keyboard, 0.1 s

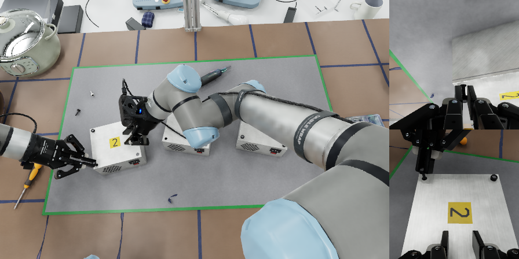R -242 718 298, -65 74 -18, -27 0 96, 32. L -344 712 214, 67 75 -4, 8 -2 100, 10. Camera 815, -4 91 41, 100 4 0

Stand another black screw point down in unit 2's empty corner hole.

L> s1 x10
